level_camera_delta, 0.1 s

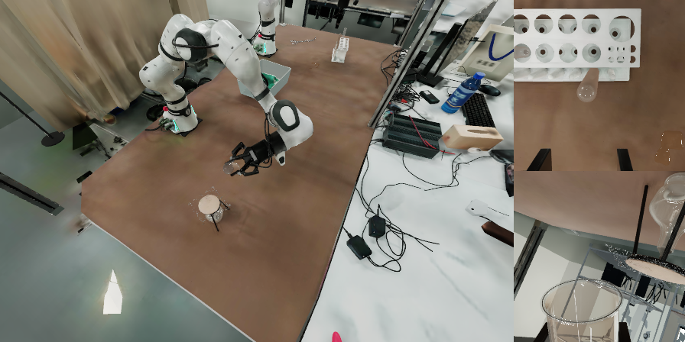R -110 636 464, -88 30 -38, 47 37 -80, 45. L 590 618 1764, -1 100 -1, -27 -1 -96, 50. Camera 850, -1 81 58, 100 1 0

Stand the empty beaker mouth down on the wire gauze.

R440492429459492517460 L500500500500500500501
